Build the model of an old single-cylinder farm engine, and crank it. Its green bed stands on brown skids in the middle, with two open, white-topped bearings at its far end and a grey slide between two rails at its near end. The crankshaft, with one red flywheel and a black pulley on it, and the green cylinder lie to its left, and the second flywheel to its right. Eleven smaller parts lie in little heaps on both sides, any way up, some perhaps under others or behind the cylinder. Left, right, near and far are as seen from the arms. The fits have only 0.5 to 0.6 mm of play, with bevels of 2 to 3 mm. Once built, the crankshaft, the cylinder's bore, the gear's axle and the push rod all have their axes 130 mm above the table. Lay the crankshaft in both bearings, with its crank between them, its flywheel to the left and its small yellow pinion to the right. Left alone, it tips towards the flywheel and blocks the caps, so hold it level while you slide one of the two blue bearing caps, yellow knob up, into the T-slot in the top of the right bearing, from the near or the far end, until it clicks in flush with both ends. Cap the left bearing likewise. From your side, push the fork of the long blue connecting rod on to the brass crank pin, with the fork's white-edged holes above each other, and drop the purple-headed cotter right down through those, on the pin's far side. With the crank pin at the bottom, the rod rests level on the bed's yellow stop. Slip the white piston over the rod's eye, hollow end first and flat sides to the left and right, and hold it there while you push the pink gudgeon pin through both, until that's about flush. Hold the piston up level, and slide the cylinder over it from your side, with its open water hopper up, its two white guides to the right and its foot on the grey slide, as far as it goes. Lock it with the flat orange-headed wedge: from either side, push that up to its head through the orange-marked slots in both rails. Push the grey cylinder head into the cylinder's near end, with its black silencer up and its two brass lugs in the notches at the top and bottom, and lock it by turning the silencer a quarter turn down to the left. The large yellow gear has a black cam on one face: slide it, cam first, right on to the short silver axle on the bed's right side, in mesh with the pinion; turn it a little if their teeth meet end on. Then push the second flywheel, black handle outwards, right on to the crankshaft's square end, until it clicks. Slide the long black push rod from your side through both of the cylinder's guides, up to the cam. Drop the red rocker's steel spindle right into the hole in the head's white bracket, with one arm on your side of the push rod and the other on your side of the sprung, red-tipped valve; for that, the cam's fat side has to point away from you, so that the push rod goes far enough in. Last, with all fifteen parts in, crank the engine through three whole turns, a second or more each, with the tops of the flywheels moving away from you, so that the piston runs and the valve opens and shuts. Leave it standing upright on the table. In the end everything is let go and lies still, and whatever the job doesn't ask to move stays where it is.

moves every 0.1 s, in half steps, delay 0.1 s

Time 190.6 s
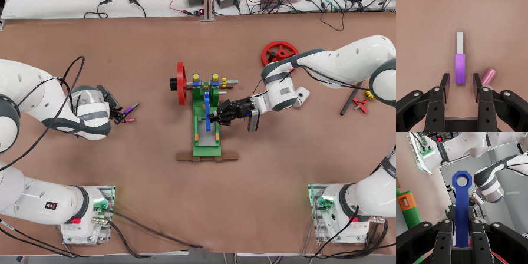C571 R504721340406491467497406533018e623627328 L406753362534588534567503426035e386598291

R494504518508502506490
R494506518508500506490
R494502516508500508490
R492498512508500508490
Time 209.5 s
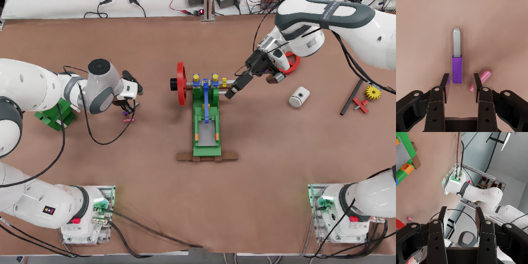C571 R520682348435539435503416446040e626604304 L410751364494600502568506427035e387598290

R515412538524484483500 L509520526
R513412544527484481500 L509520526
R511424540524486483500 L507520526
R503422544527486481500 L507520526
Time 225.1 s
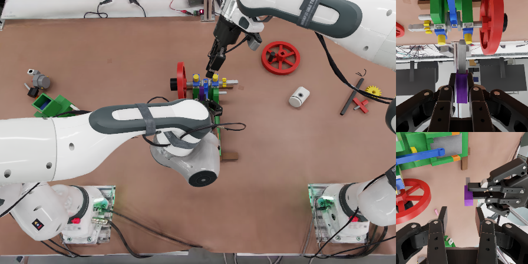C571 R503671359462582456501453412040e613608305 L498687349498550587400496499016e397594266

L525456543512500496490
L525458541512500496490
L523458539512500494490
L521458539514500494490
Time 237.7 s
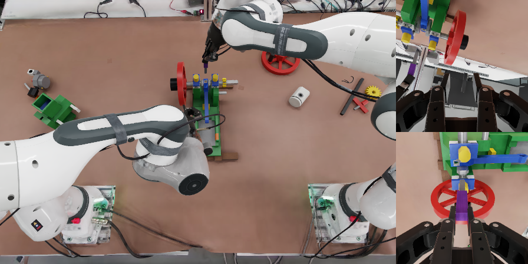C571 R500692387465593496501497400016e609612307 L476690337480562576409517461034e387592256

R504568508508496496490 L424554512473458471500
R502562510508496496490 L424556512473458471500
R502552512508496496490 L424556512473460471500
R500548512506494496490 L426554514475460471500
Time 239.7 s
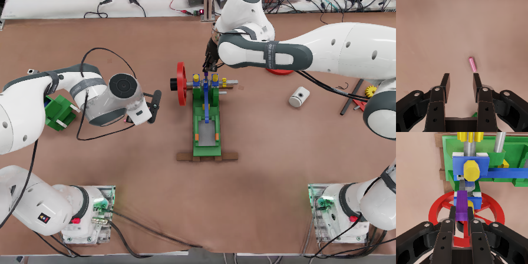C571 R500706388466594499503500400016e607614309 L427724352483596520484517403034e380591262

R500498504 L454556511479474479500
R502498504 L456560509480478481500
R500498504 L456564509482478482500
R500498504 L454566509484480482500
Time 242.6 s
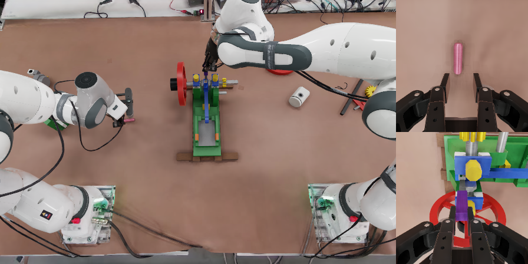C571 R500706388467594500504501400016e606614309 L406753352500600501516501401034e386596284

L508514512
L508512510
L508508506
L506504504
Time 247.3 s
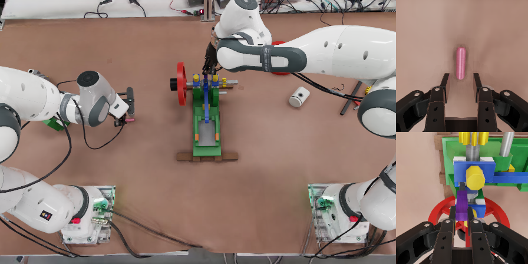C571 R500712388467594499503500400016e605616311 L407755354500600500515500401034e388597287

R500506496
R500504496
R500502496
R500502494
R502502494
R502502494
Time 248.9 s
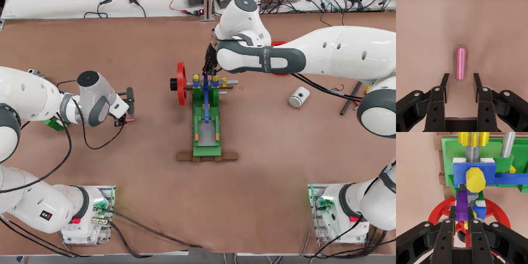C571 R500714388466594500502500400016e605616311 L407755354500600500515500401034e388597287

R500516496
R500516498
R500516498
R500516498
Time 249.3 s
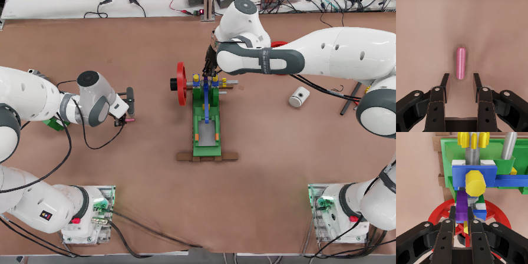C571 R500716388466594500502500400016e605617311 L407755354500600500515500401034e388597287

R500516498
R500516496
R500516496
R500516498
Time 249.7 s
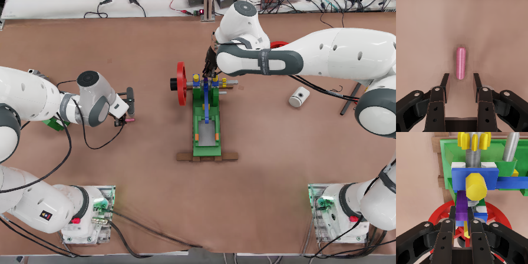C571 R500718388466594500502500400016e605617312 L407755354500600500515500401034e388597287

R500512498
R500508498
R500506498
R500504498
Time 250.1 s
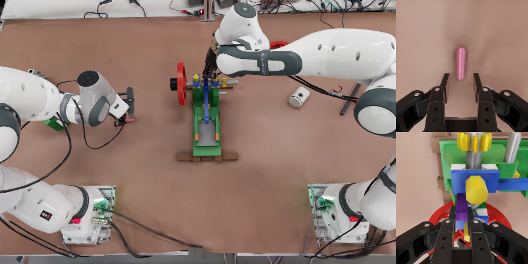C571 R500719388466594500502500400016e605618312 L407755354500600500515500401034e388597287

R500504498
R500502498
hold
hold
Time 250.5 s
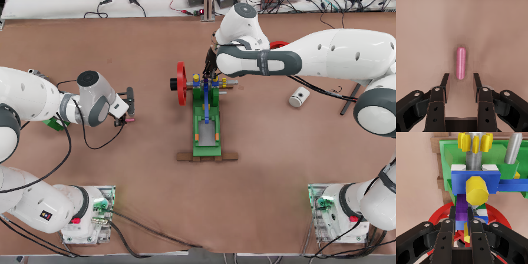C571 R500719388466594499502500400016e605618312 L407755354500600500515500401034e388597287

hold
R500500498500500498514
R500500498500500498513
R500500498500500498513
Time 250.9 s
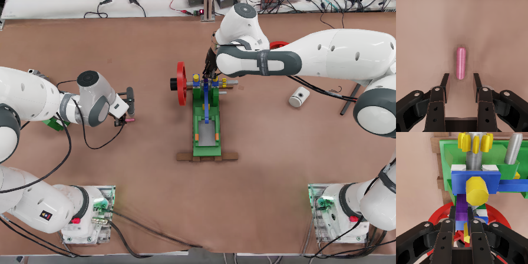C571 R500719388466594499503500400027e604618312 L407755354500600500515500401034e388597287

R500500498500500498506
hold
hold
hold
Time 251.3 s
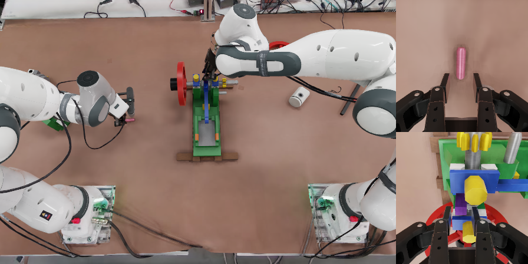C571 R500719388467594499503500400030e604618312 L407755354500600500515500401034e388597287

hold
hold
hold
hold
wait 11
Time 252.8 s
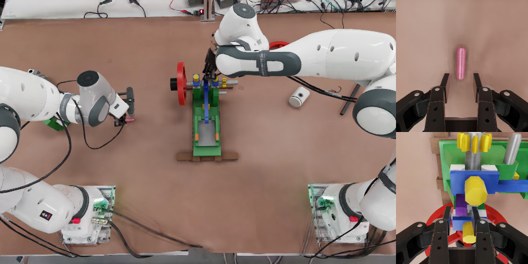C571 R500719388467594499503500400030e604618312 L407755354500600500515500401034e388597287

hold
R504490500
R506480500
R512466500
R518454498
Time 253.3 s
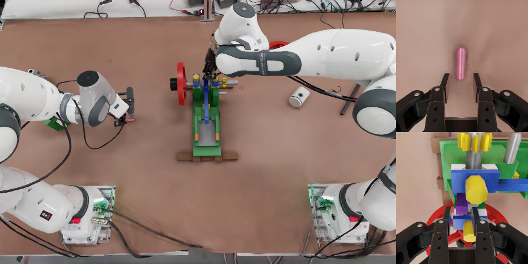C571 R500718388467594499503500400030e605617311 L407755354500600500515500401034e388597287

R530438497498498500500
R540428493496494498500
R562434492494490498540
R578442488492486496540
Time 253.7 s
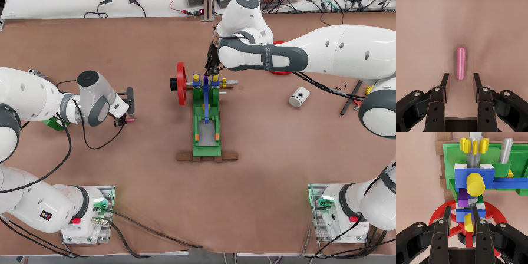C571 R506709389470595498504499400037e607614309 L407755354500600500515500401034e388597287

R574458486492484498540
R581482478490480498539
R585500470488476498526
R587510464488476498513
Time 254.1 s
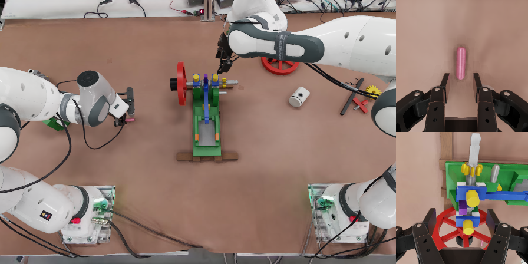C571 R517705390475597493510495401082e611611308 L407755354500600500515500401034e388597287

R589520460486472498500
R589524458484470498500
R583524460484472498500
R581528462484470498500
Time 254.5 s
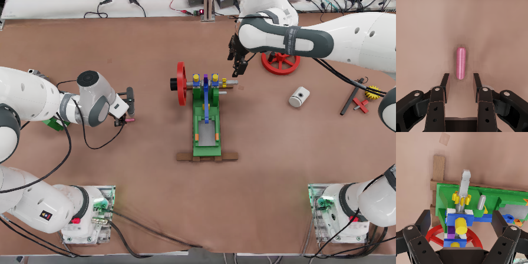C571 R531709387482597484521487403082e615610308 L407755354500600500515500401034e388597287

R583532464484470496500
R585534466484468496500
R587538472486468494500
R589542478486466494500
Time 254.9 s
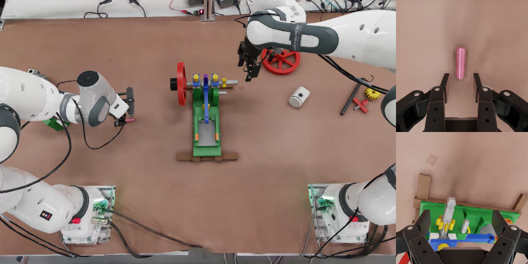C571 R545715383491596473533477408082e617610310 L407755354500600500515500401034e388597287

R587544482486466494500
R586546488486466494500
R586548492484466494500
R582548494484468494500
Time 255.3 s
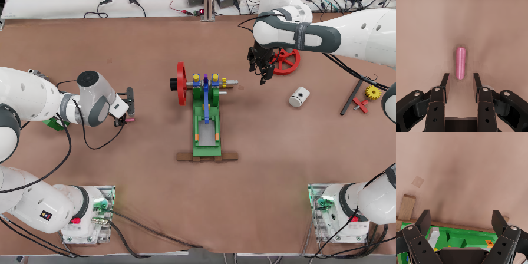C571 R558719382501594467542469415082e618611311 L407755354500600500515500401034e388597287

R580548496484468494500
R580546498484466494500
R572542500484468496500
R572540504482466496500
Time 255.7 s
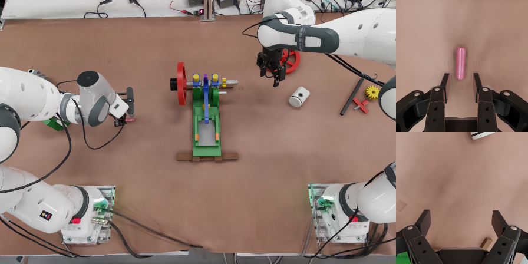C571 R572725381513591461550460423082e619613314 L407755354500600500515500401034e388597287

R574540506480466495500
R568540506482468496500
R568546504482468496500
R570550502482470498500
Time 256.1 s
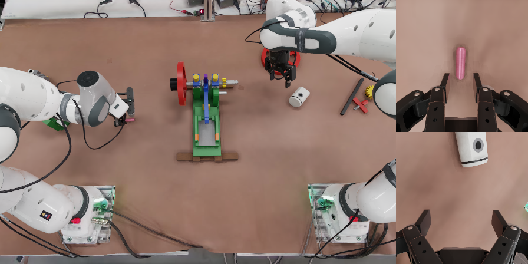C571 R584730382524587457557451434082e619616318 L407755354500600500515500401034e388597287

R570550498482470498500
R568556494482472500500
R562560488484476500500
R555558481486478502500
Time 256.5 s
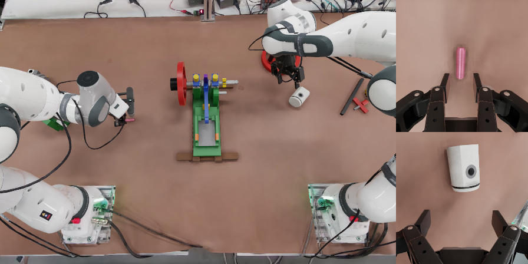C571 R596737382534583455561444443082e619619321 L407755354500600500515500401034e388597287

R535546481490484504500
R523542479492486506500
R517540480494488508500
R515540478494488508500
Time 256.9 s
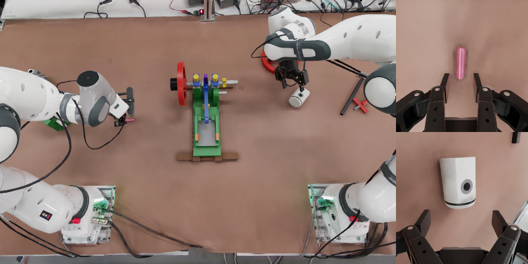C571 R601742380538580453561440448082e619621323 L407755354500600500515500401034e388597287

R513540480494488508500
R508534482496490508500
R506532484496490510500
R504530484496492510500
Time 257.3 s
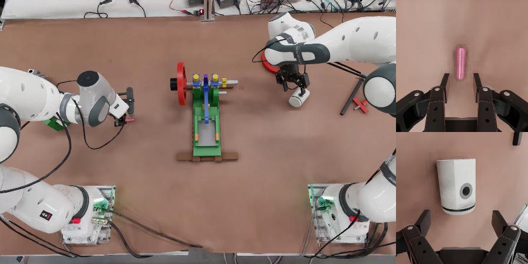C571 R603745379539579453561439449082e619621323 L407755354500600500515500401034e388597287

R506532484496492510500
R506532484498492510500
R506532484498492510500
R504528486496492510500
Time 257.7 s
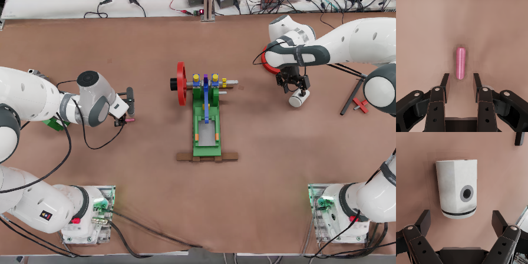C571 R605747378539579453562440450082e619621323 L407755354500600500515500401034e388597287

R502522488496492510500
R498518490496492510500
R498516492498492510500
R498516492498492510500
R498516492496494510500
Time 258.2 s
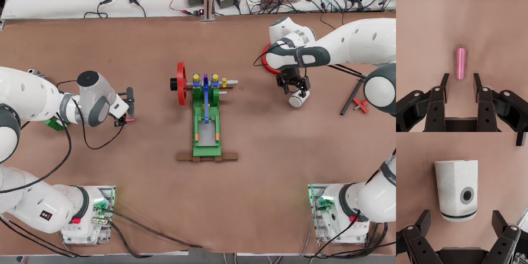C571 R605748377539579453562440450082e620621323 L407755354500600500515500401034e388597287

R498516490496494510500
R498516490496494510500
R496516490496494510500
R496516490496492510500
R496516490496492510500
R496516490496492510500
R496516490496494510500
R496516488496492510500
R496514488496494508500
R496512490496494508500
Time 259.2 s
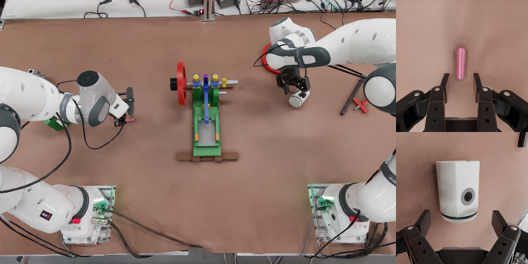C571 R605749377539579453563440451083e620621323 L407755354500600500515500401034e388597287

R496510492498496508500
R496510492498496508500
R496510492498496508500
R496510492498496506500
R496508492498496506500
R496508492498496506500
R496508492498496506500
R496508492498496506500
R496508492498496506500
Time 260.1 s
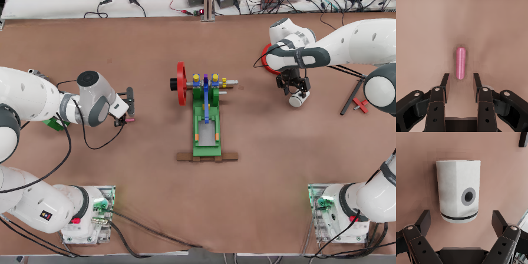C571 R605749377539579453564440452083e620621323 L407755354500600500515500401034e388597287

R496508492498498506500
R496504494
R496500496
R496498498
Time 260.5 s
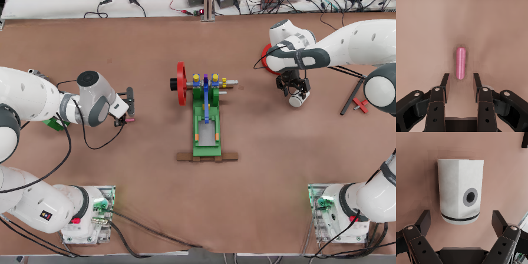C571 R605750376539580454565441453083e620621323 L407755354500600500515500401034e388597287

R496498498
R494498498
R496498498
R496498498
R496498498
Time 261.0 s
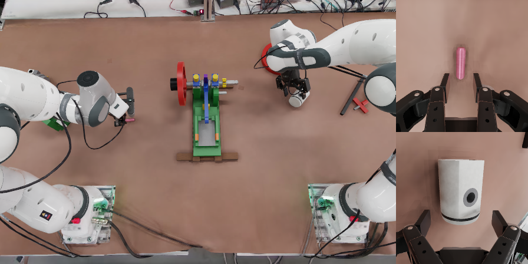C571 R605750376538580453566441453083e620621323 L407755354500600500515500401034e388597287

R496498496
R496498496
R496498496
R498502494
R500506492
R504512490
R506516488
R508516488
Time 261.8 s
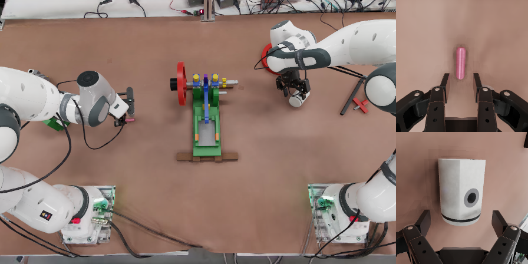C571 R606752375538580453566441453083e620621323 L407755354500600500515500401034e388597287

R508516488
R506512492
R506512492
R506514492
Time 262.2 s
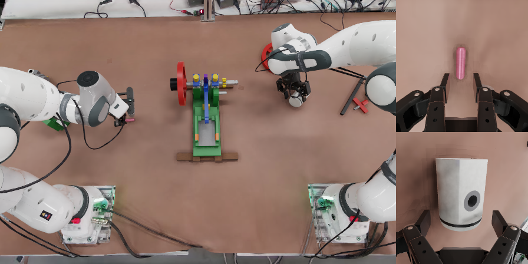C571 R607754374538580453566441453083e621621323 L407755354500600500515500401034e388597287

R506512494
R506508496
R504504498
R504502500
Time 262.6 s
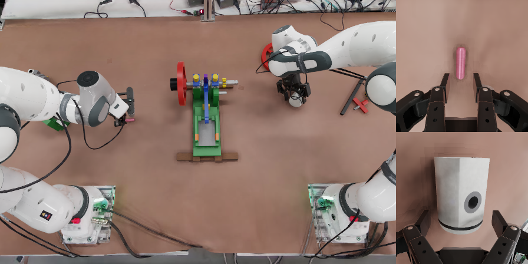C571 R607755373537580453566442453083e621621323 L407755354500600500515500401034e388597287

hold
hold
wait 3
R500502500500500500460
R498500500500500500460
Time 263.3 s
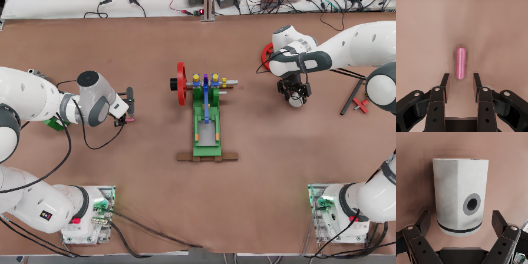C571 R608755373537580453566442453082e621621323 L407755354500600500515500401034e388597287

R498500500500500500460
R498500500500500500460
R498500500500500500460
R498500500500500500460
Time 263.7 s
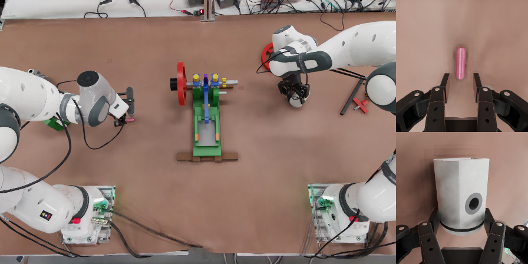C571 R608755373537580453566442453060e621621323 L407755354500600500515500401034e388597287

R498500500500500500460
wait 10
R498490500
R498478500
R498462500
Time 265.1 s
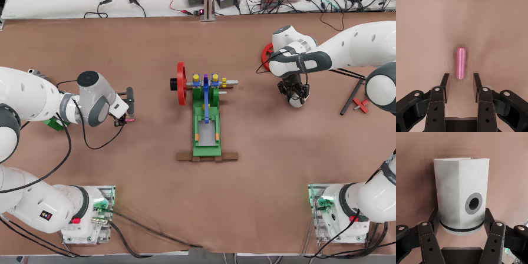C571 R607755373537580453566442453060e621621323 L407755354500600500515500401034e388597287

R500446500
R496424496500498502490
R492408488502496504490
R475408467504494510490
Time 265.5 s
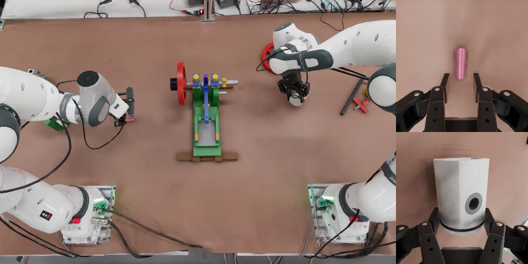C571 R606750374536581453567443452060e621618320 L407755354500600500515500401034e388597287

R461418447504492514490
R460432435504492514490
R454446429506492518490
R450458429509490522490
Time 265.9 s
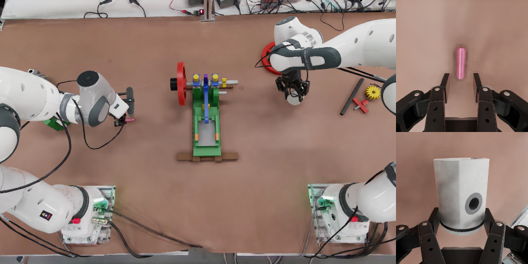C571 R598741368530584456572450453060e622611313 L407755354500600500515500401034e388597287

R448462427509490526490
R468468441508492518490
R468466441509492522490
R460468441511490526490
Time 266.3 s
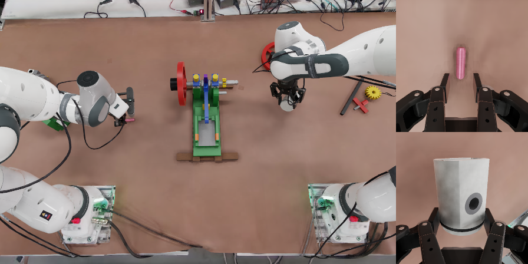C571 R589738359521589459579460454060e624605304 L407755354500600500515500401034e388597287

R460470443511490528490
R456466435513488530490
R454464433515488532490
R464466441515488528490
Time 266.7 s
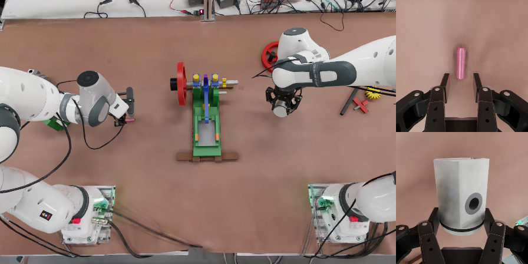C571 R579736351506593464587477456060e625600295 L407755354500600500515500401034e388597287

R462464439515488528490
R458464437515488530490
R460466443513488528490
R456464441515488528490
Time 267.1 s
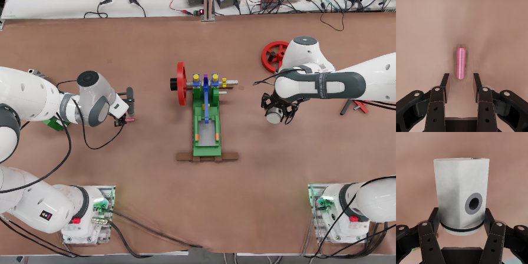C571 R570733343492595469591494459060e627596284 L407755354500600500515500401034e388597287

R450460441515488528490
R451462445515488526490
R448460443515488526490
R444458442515488528490
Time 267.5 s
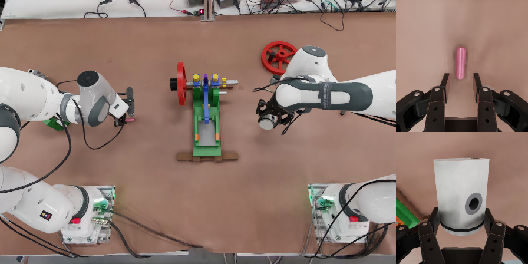C571 R560729334476593473592513463060e628594274 L407755354500600500515500401034e388597287

R449462449515490526490
R445462451515488526490
R441462450517488528490
R445464455515490526490
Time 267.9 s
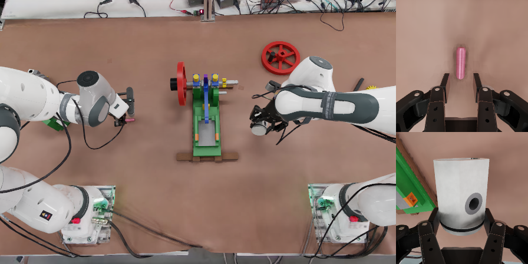C571 R551725328465591476591527468060e629593267 L407755354500600500515500401034e388597287

R441466454515488528490
R435468452515488530490
R439470458515488528490
R433474456515488530490
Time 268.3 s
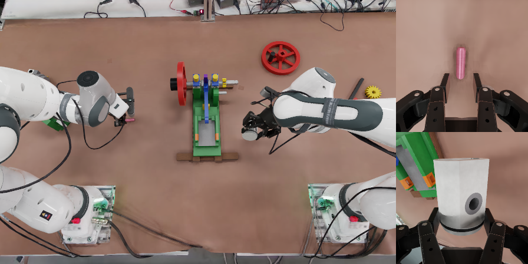C571 R539722320450584480586545474060e631593263 L407755354500600500515500401034e388597287

R425476456517488534490
R435480462515488530490
R431486462515488528490
R423492464513488528490
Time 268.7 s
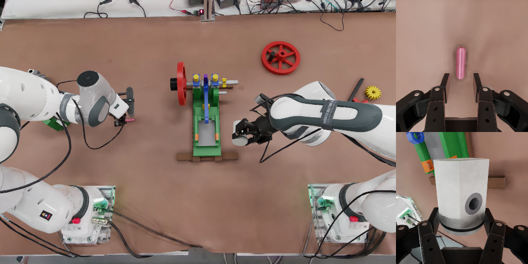C571 R531720315438577483578559480060e630593263 L407755354500600500515500401034e388597287

R415498464513488528490
R405508465511488526490
R393512469509488526490
R397514477507488522490
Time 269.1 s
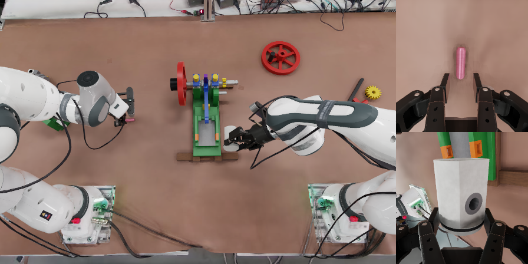C571 R521720309428568485569571487060e627593265 L407755354500600500515500401034e388597287

R392522485507490520490
R390526491507490520490
R402534507506492518490
R413538522506492516490
